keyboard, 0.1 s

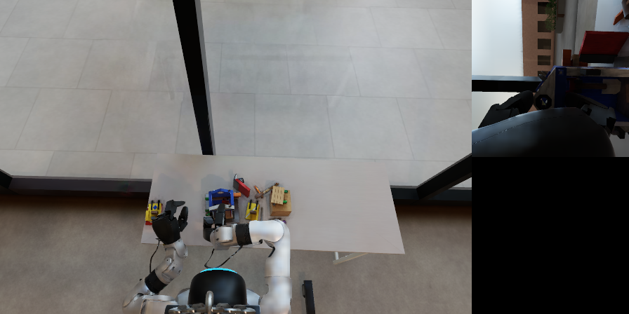R -32 959 283, 12 1 99, 3 100 -2, 40, tips -21 62 130, -23 109 124, -51 43 53. L -156 892 273, 44 30 84, -34 -82 47, 16, tips 19 70 124, 14 87 122, 47 33 51. Camera 1110, 1 89 45, 100 -2 0

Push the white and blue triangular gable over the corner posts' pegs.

R> a1 x40 L> z5
